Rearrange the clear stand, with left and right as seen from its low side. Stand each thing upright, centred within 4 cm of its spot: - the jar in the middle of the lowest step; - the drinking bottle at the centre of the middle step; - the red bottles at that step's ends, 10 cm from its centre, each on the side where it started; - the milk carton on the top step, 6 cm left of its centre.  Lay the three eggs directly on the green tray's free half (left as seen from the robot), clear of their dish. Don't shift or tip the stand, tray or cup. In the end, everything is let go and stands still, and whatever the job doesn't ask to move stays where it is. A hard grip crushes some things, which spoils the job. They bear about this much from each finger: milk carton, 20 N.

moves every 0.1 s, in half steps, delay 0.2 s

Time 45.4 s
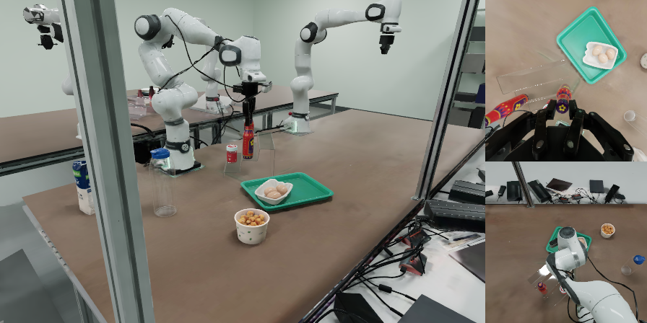C521 R505594608499600499474499403028e396494649

R497502503
R497502503
R497502503
R497502503
R497502503
R499502503
R499502503
R499502503
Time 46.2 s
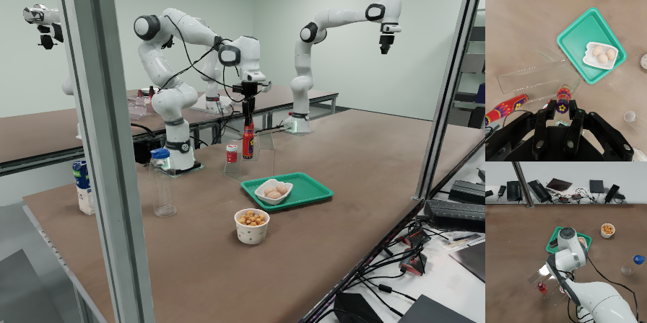C521 R505594608500600499474499403028e396494649

R499502503
R499502503502500499527
R499502503502500499527
R499502503502500499527
R500500496500500500522
R504494492497500499514
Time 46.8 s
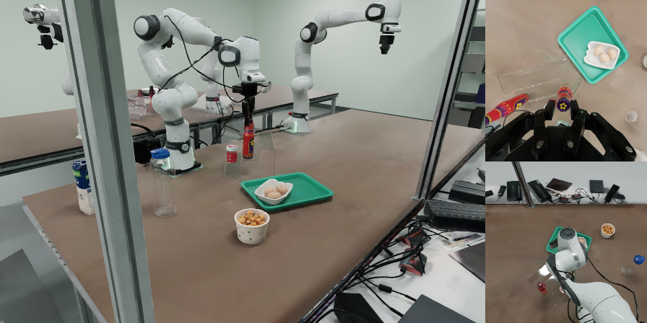C521 R505594609500600501474500403037e396494649

R505492492497500499507
R505492492
R504492492
R504492492
